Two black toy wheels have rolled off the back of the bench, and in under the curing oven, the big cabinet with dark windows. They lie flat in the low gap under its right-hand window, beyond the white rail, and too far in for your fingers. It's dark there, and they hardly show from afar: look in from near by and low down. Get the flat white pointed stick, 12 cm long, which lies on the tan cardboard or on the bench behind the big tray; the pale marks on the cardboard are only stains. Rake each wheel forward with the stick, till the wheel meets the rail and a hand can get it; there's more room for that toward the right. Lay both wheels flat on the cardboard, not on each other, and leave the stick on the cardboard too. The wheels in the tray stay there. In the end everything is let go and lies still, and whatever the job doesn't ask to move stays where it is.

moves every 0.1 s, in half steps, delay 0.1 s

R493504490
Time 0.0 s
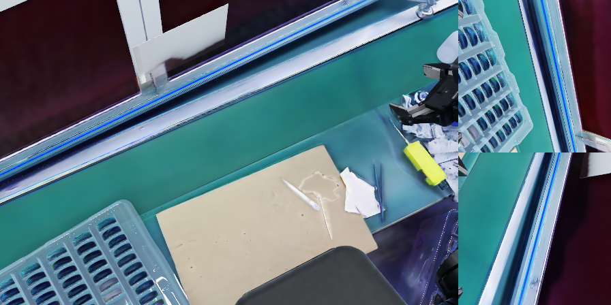C574 R586719349439557555568502573106e608713241 L406720232497559581600499505107e480705152

R485506480
R469516457500498500487
R459524441502496501487e496494428
R445532419502496501476e497484402
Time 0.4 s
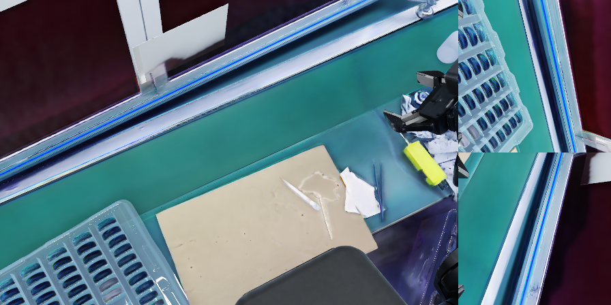C574 R582720344438556556567501574100e607713235 L406720232497559581600499505107e480705152

R441540404498496499483
R431544396497494501476
R432544398499494502483
R433548396497496501476e525430388
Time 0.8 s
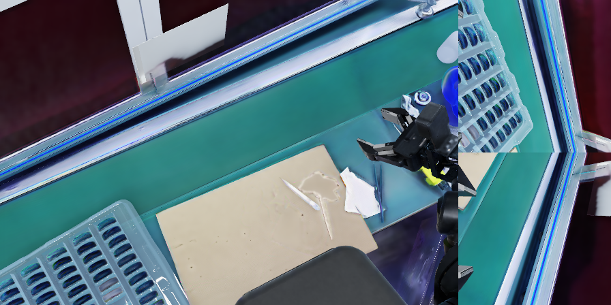C574 R569726327437554555565499576072e604708214 L406720232497559581600499505107e480705152

R438554396496496500484e542420400
R439562394496494500477
R439566399496496500484
R448570412493498501480e524446458
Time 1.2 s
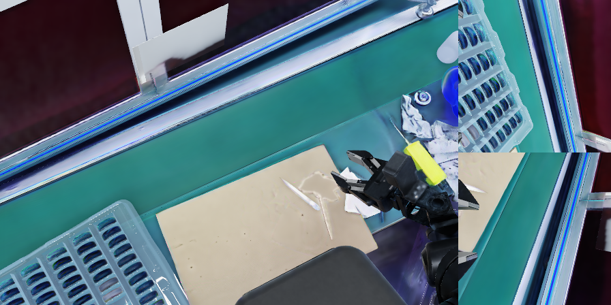C574 R556736309436553555564497577045e608695196 L406720232497559581600499505107e480705152

R457570427493496501487e532460479
R471564449496496498492
R481556465
R491540482e535496520
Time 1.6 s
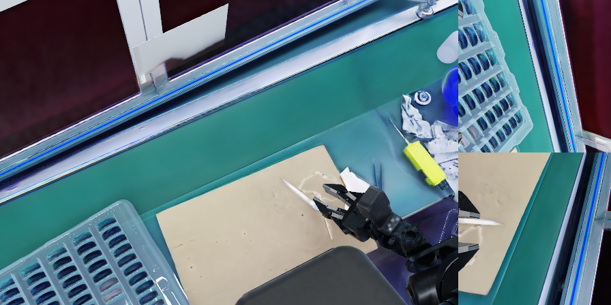C574 R549748297435554554563499578029e612688192 L406720232497559581600499505107e480705152

R497528492e548498529
R498514495
R497506497
hold
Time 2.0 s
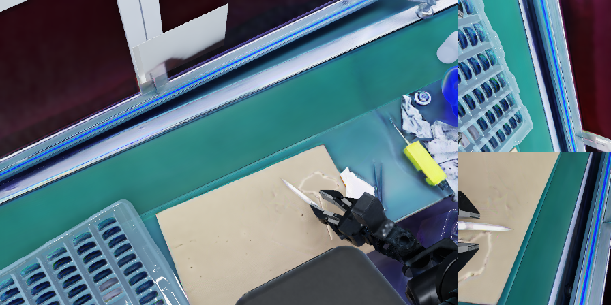C574 R548753295435555553563499578028e617688195 L406720232497559581600499505107e480705152

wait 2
R501504498
R501508498
R499510497500502500500e533494520
R499508497e543492526
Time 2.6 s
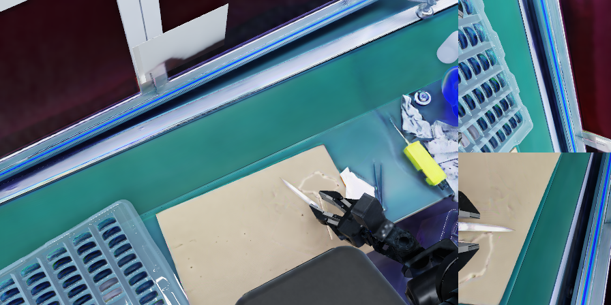C574 R548754296435554554564499577028e618688195 L406720232497559581600499505107e480705152

R497506492
R499508493498500499500
R501510494e527492519
R501510494498504499500e533492524
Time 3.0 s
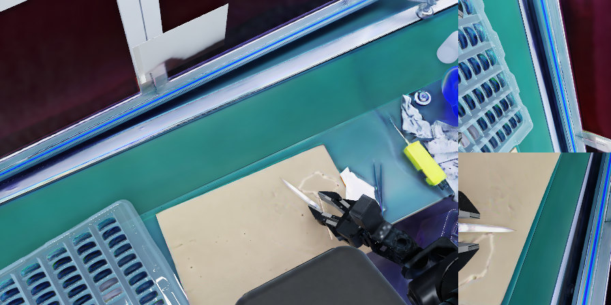C574 R548755295436554554564500576028e623687199 L406720232497559581600499505107e480705152

R500512491
R499508493
R502508496
R501508498e517498516
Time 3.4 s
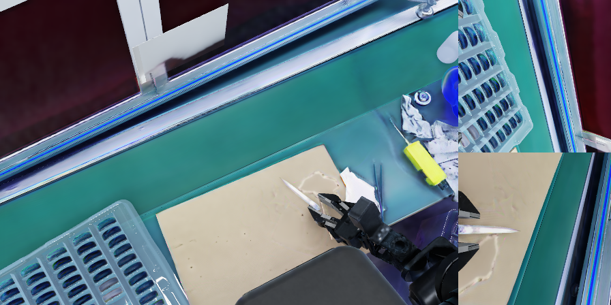C574 R548757294437555555565500576028e626686202 L406720232497559581600499505107e480705152

R500506500e519496520
R498506499
R498506499
R500500500
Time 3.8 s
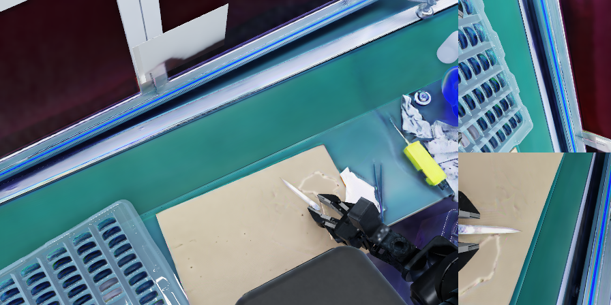C574 R548758294437554555565500576028e628686204 L406720232497559581600499505107e480705152

R500500500
hold
hold
hold
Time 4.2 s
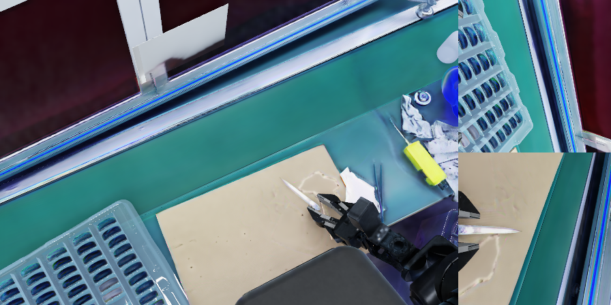C574 R548758294437555555565500576028e629686204 L406720232497559581600499505107e480705152

R501494498
R503488499
R516482490
R527482479502498501500
R529490476
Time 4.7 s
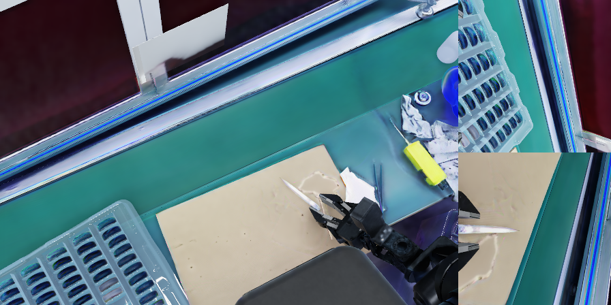C574 R549755293436554555565500576028e630684203 L406720232497559581600499505107e480705152

R528498478
R517500486e515480500
R508502493e511490505
hold
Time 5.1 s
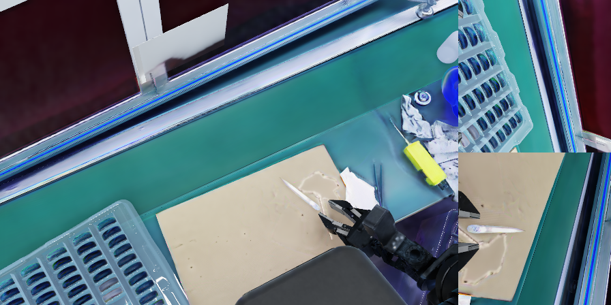C574 R553754290436554555565500576028e632679201 L406720232497559581600499505107e480705152

hold
hold
R490500507
R480500515
R472496522
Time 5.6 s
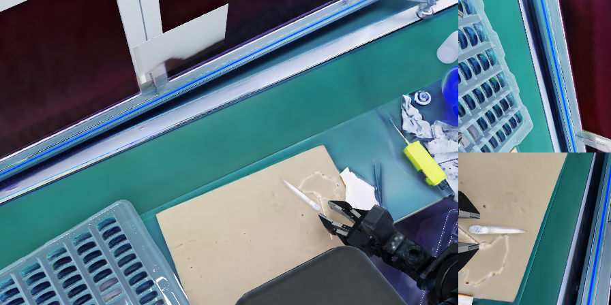C574 R553755290436555554565500576028e632680202 L406720232497559581600499505107e480705152

R471494524502502501500
R481494518
R490494508
R498498504
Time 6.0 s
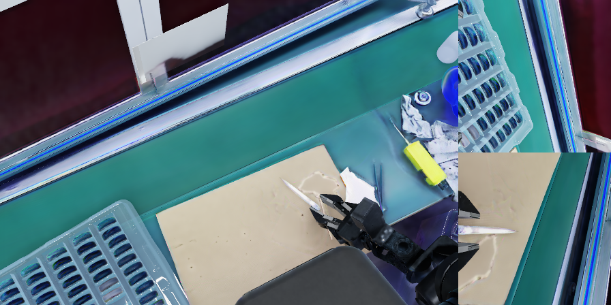C574 R548754294437555555565500576028e631684204 L406720232497559581600499505107e480705152

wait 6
R500504500
R500508500
R500510500
R498510499
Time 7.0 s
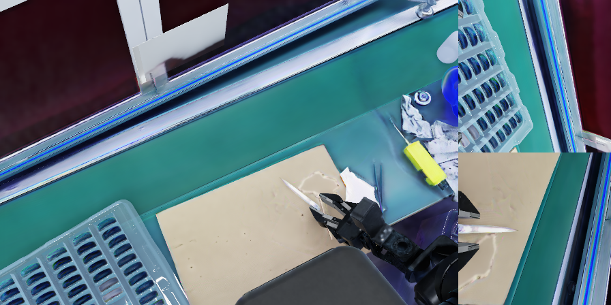C574 R548755294437554555565499576028e630684204 L406720232497559581600499505107e480705152

R498506499
R498506499
R498508499
R499506497
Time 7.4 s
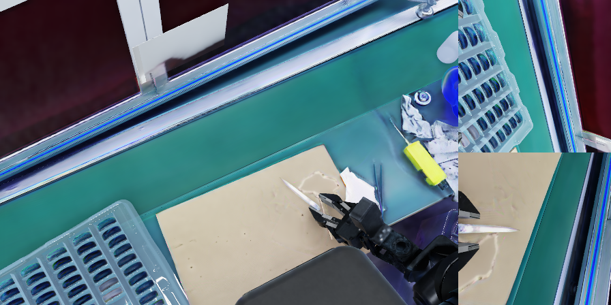C574 R548756294437554555565499576028e630685204 L406720232497559581600499505107e480705152

R499506497
R499508497
R498510499
R498510499
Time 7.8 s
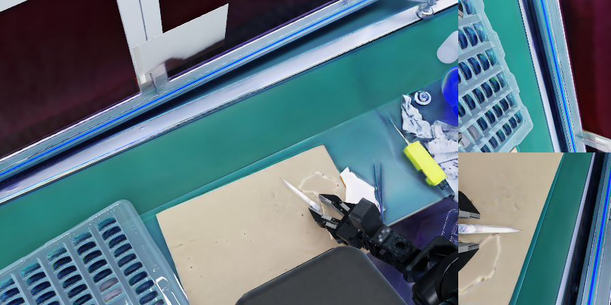C574 R548757294437554555565499576028e630685205 L406720232497559581600499505107e480705152

R499512497
R500500500
R500500500500500500500
hold
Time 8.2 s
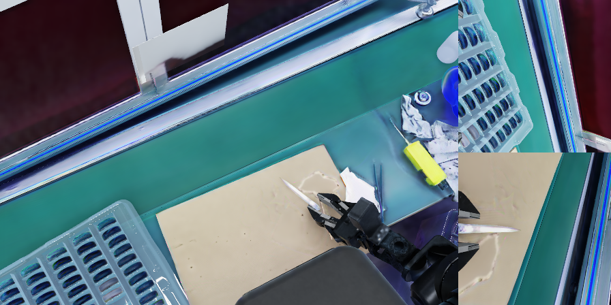C574 R548757295436554556565499576028e629686205 L406720232497559581600499505107e480705152

hold
hold
hold
R501502498500500500471
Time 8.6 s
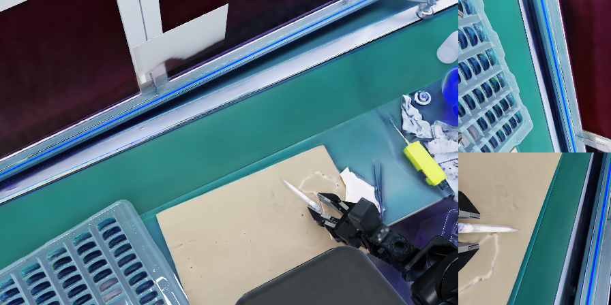C574 R548758295436553556565499576028e629686205 L406720232497559581600499505107e480705152

R501502498500500500471
R501502498500500500484
R501502498500500500490
R501502498498500499490
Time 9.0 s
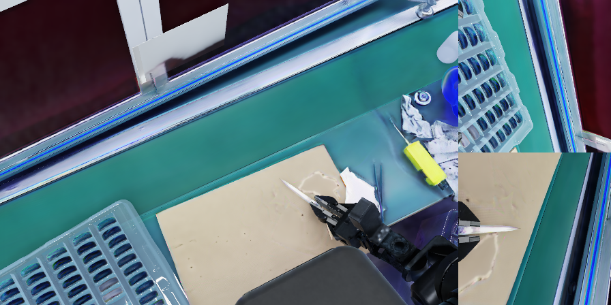C574 R548757295436553556565499576011e629686205 L406720232497559581600499505107e480705152

R501502498498500499490
hold
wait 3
R501490503
R500480504
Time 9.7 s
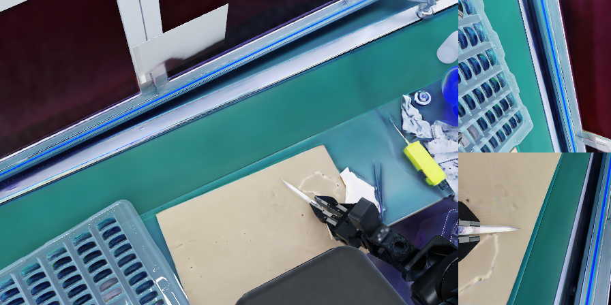C574 R548757295436554555565499576011e629686205 L406720232497559581600499505107e480705152

R502470534502510501490
R502462563502518501490
R502468605504526502490
R503474631504532502490
